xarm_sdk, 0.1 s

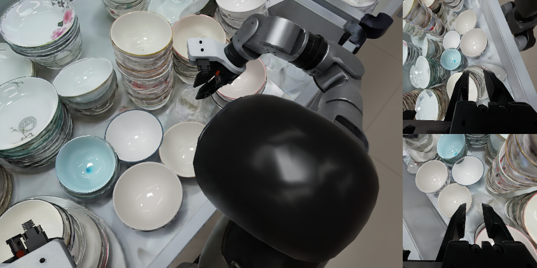R 274 -154 170, 34 56 -76, 76 -63 -13, 27. L 197 213 255, 13 -56 -82, -90 27 -33, 25. Camera 21 116 759, 28 -31 -91, -74 -67 0
right.set_servo_cartesian([274.0, -154.4, 170.3, -170.5, -39.7, 44.3])
right.set_gripper_position(281)
left.set_servo_cartesian([196.8, 212.8, 255.4, -158.2, -28.1, -117.5])
left.set_gripper_position(257)

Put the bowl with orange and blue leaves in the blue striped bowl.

right.set_servo_cartesian([286.3, -130.0, 111.6, -165.2, -27.3, 49.3])
right.set_gripper_position(268)
left.set_servo_cartesian([195.7, 222.1, 255.6, -158.2, -29.3, -115.3])
left.set_gripper_position(267)
